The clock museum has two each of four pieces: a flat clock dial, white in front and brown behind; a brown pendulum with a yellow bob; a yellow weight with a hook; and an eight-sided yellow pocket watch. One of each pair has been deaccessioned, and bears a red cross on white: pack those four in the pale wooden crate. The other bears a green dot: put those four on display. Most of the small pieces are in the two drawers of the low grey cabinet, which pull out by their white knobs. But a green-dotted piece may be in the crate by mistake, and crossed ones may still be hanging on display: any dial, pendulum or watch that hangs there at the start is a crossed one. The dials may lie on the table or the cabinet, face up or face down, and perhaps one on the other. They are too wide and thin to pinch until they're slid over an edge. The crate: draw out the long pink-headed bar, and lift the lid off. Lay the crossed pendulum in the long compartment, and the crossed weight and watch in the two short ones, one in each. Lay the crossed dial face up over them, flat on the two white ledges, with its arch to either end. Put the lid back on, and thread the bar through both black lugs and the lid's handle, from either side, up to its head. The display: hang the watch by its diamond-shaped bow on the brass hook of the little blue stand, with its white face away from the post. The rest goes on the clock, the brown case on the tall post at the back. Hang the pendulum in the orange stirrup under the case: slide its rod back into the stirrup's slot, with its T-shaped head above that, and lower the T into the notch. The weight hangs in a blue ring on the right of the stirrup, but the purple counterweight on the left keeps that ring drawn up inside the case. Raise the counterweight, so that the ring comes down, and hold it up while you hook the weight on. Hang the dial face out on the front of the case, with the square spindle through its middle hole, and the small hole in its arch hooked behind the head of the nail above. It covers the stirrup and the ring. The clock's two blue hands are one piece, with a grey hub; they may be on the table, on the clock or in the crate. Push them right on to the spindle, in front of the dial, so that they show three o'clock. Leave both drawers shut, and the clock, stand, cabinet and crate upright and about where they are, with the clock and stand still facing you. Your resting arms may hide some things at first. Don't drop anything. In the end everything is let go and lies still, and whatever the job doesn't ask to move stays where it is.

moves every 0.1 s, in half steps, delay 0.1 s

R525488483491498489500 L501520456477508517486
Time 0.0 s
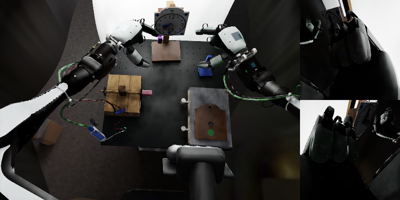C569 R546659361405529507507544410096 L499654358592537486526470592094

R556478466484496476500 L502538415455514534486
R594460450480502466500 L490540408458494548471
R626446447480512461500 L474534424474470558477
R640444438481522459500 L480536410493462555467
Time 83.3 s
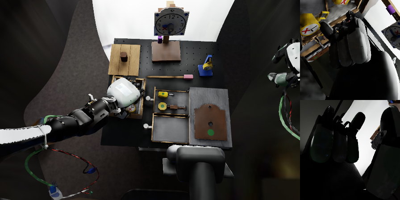C569 R596638329450576542475533409029 L481682311547585475560490579034

L499520499
L500514497
L499510499
L497506497
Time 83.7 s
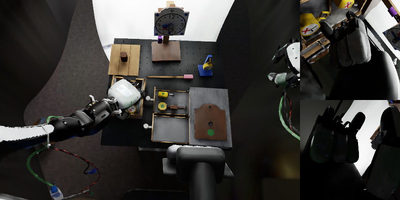C569 R596638329450576542475533409029 L481684311547585475560490579034

L496504499
L497504497
L497504497
L497502497
hold
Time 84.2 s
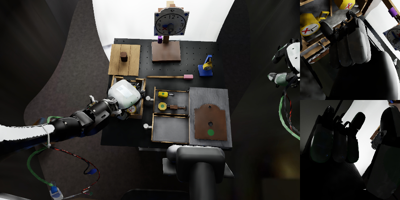C569 R596638329450576542475533409029 L481685311546585475560490579034

hold
hold
R467512487497492494500 L500500500500500500518
R436526476493484487500 L500500500500498500518
R399540460490474482496 L500500500500500500514
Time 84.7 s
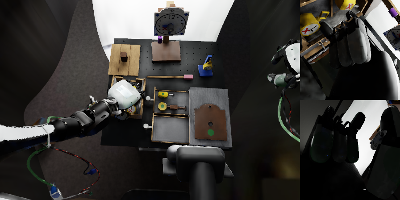C569 R594640328452578540478533408029 L481685311546585475560490579035

R375548453489468477500 L500500500500500500509
R367552447487466476495 L500500500500500503507
R362552449487464476500 L500500500499500501506
R364552450486464477493 L500482500500500500505
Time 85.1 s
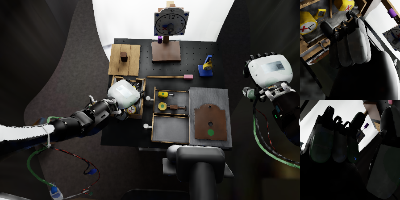C569 R574648320458587526499529404029 L480685311546585476560491579040

R360554449487464479494 L500462503501500499505
R355554447486464480492 L490438510503498500505
R353554444486464477494 L479422519503498503505
R348552443486464480493 L456408536504492504505
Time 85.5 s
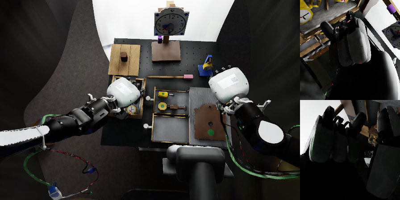C569 R553657311471595513521519404021 L480678311546585474561492579041

R343552440486462480495 L437400553506484506505
R344554439486460480493 L421396563514476500505
R343554437486460480494 L414394570521470493505
R344554436486462480494 L413404557514454494505
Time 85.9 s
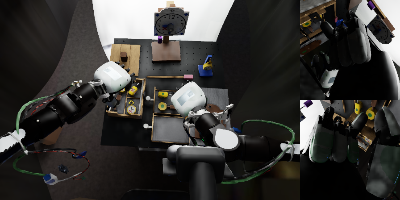C569 R530666303485599501542507409014 L472661318548585479555489583041

R343552435486462480500 L415412546508440497505
R344550433486460480500 L427402549520434486500
R347550430486460480500 L430386568541428479500
R374540440487470485493 L440402558539442480500
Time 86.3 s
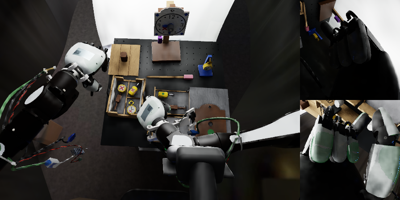C569 R507675294502600491559492420008 L458646328555584505522480595041

R404528450490478490493 L454424538531458483500
R443514469496486496500 L476464516514478491500
R473506485499494499500 L494490503503492497500
R491502492
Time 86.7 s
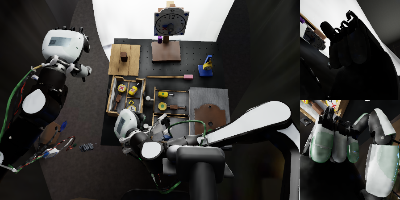C569 R492680287509599487568484429000 L450634334557576532497463593041

L503496500
hold
hold
hold
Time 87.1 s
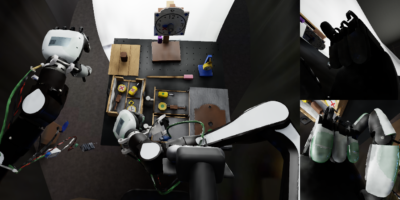C569 R492680287509599487568484429000 L450634334557576532496463593041

hold
hold
hold
R501512501
